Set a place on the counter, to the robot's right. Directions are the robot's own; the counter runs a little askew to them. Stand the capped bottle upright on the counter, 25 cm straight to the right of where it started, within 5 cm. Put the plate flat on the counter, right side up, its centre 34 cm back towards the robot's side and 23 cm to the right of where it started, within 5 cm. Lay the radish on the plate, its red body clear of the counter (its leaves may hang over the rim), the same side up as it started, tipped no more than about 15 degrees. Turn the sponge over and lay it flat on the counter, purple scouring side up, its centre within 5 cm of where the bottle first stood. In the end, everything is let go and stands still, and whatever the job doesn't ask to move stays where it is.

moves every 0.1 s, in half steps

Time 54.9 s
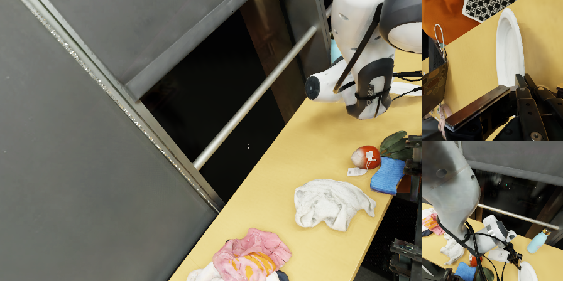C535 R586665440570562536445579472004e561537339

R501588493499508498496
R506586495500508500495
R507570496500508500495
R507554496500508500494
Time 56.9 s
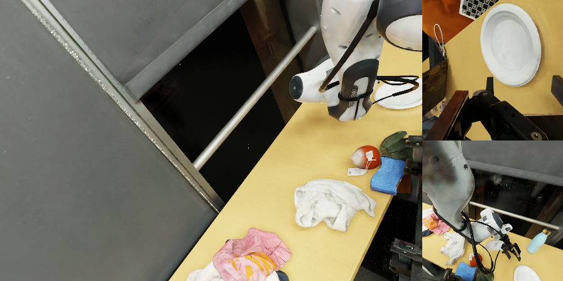C535 R576661439570563535442578475074e559535337

R513474469495500494519
R510474472495500494510
R509472478497500495500
R511478483
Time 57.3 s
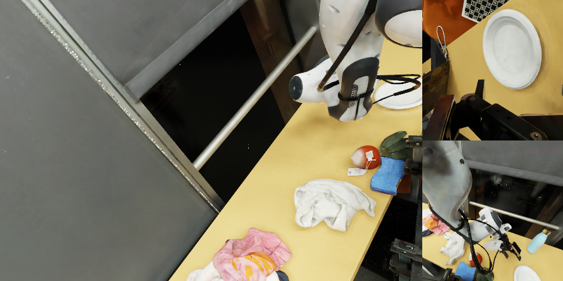C535 R576658436571562534444578474088e558533335

R512486487
R511496495
R508502498
R504504503
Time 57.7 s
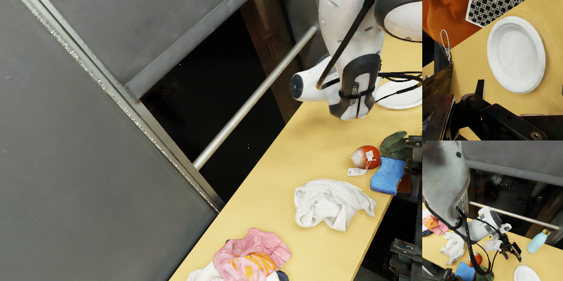C535 R578657434572561533444579474088e557530334

R500504504
R496504506
R496504506
R496504506
R496504506
R496504506
R496504506
R496504506
R496504506
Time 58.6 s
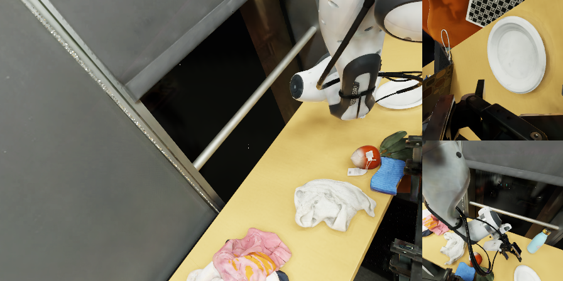C535 R578657434572561533445579474088e557530334

R498504505
R500506504
R501506502
R503506501
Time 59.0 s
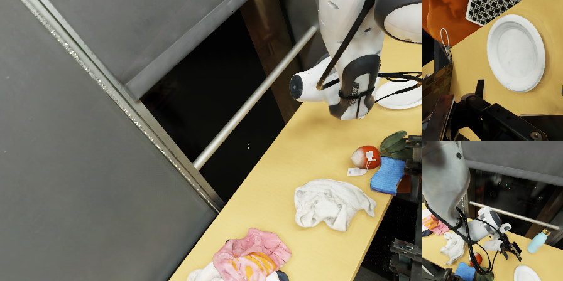C535 R577657435572561534445579474088e557531334

R503504501
hold
hold
hold
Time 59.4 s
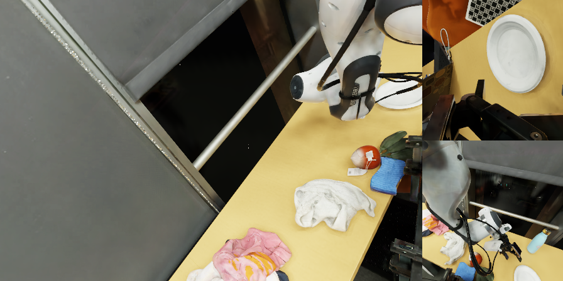C535 R578657435572561534445579474088e557531335

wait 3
Re500498500
R502502490496500500500e496500497
R503506480492500497500e494502492
R507508470486500494500e486504487
R512512453478502493500e480506479
R514514439473502491500e471508470
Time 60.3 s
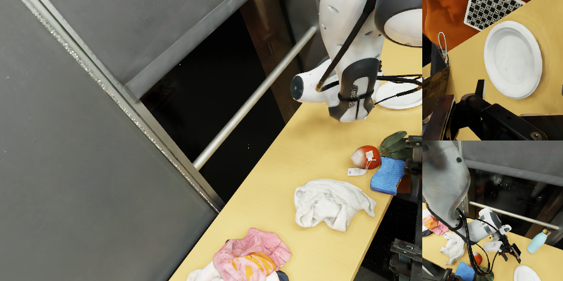C535 R578659432572562530445578470088e557532334

R515510429469500489500e465510462
R517506424467498488500e460510453
R518504417463498490500e457510446
R519502414461498491500e455510442
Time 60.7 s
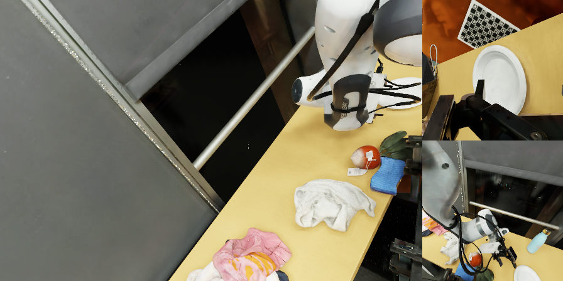C535 R580662422575563519448574458088e552534329

R518500412460498491500e455512438
R516498413460496496500e455512433
R511496416459496499500e455514429
R505492419459494503500e455512426
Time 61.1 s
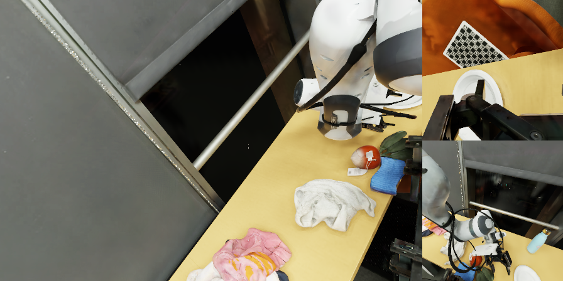C535 R581664411576565508449566445088e548536323

R498490422460492509500e458512423
R489488427462490513500e458512418
R481486433464488518500e461512415
R473484439468484521500e462512414
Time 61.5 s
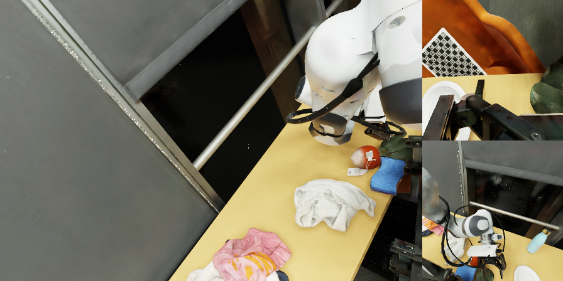C535 R579665398571571494447548430088e542539312

R465484448473480525500e466512412
R457482455474478529500e470512410
R448480464479476533500e472512411
R441478472482472536500e477512411
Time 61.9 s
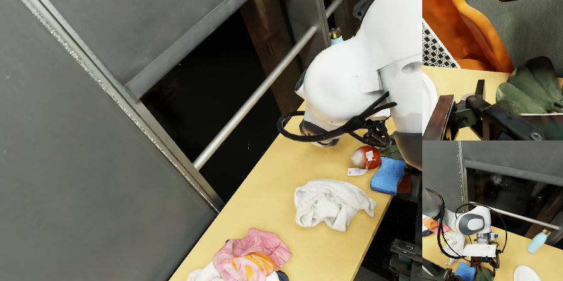C535 R572665391560579490448529419088e538542302

R433476478487470536500e480512413
R427472486490468537500e484510416
R423470490492466538500e488510419
R421468495497466538500e489510422
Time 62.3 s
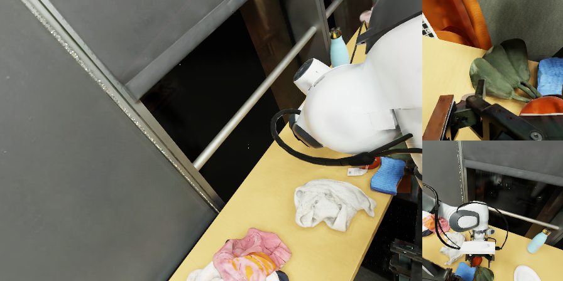C535 R561664388546589491456514411088e536544292

R420466498499466537500e492508428
R424466501502466535500e494508431
R428464503503468532500e497506437
R435464504506470529500e498504443
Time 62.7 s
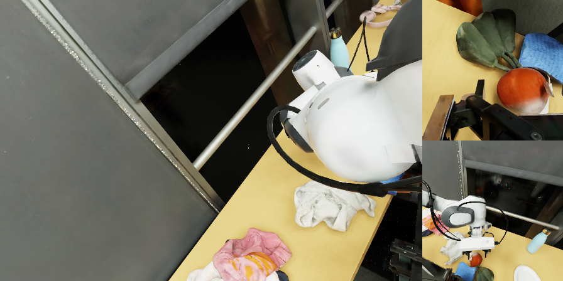C535 R550662387532595495468506405088e535545284

R444466504506474524500e500504451
R454468506506478520500e499502458
R467472506506484515500e501500466
R479476506505488511500e501500475
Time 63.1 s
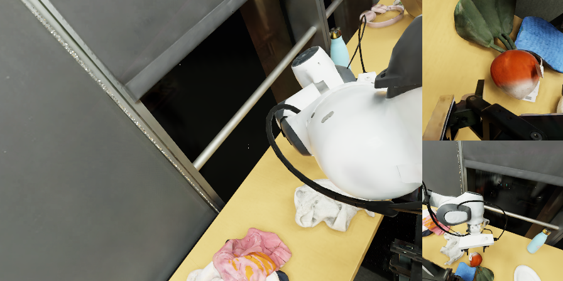C535 R544660387525597498476504403088e535546280

R485478506505492509500
R488478506504494507500
R488478506505494506500
R488478506505496506500
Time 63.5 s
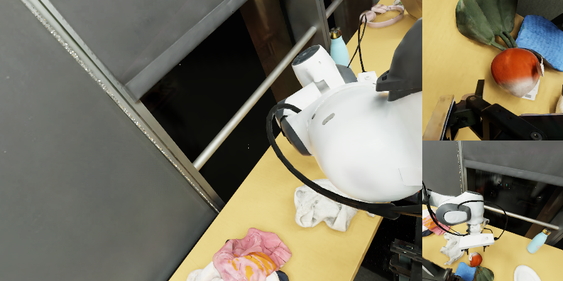C535 R544659387524597499477504403088e535546280

R488482504505496506500
R494488501
R497494499
hold
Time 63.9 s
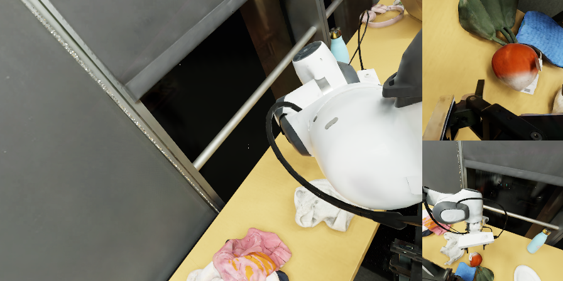C535 R543657387522598501478506403088e535545277

hold
R499502503
R499502503
R499502503
R499502503
R499502503
R499502503
R499502503
R501524502500496500500
R504548500500490500500
